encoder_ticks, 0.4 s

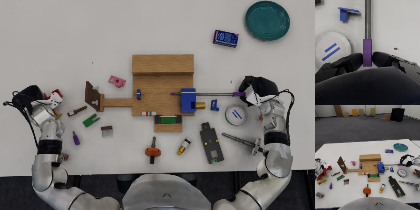R joints -45 -58 74 50 20 -7 7, 373 -275 39, -1 50 -86, 100 2 0, 13, tips -19 70 117, -18 99 118, -53 46 56. L joints -22 60 -33 27 25 42 -20, 310 411 68, -5 2 -100, 85 53 -3, 29, tips 8 65 124, 13 109 122, 51 52 62. Camera 147 23 832, 22 1 -98, 3 -100 0
1537,1385,2887,2620,2275,1968,2130,13,-19,70,117,-18,99,118,-53,46,56,1799,2734,1668,2358,2335,2529,1823,29,8,65,124,13,109,122,51,52,62

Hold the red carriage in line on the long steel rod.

1537,1385,2887,2620,2275,1968,2130,0,-19,70,118,-18,99,118,-53,46,56,1799,2726,1662,2378,2344,2532,1835,36,8,66,124,13,108,122,51,52,62
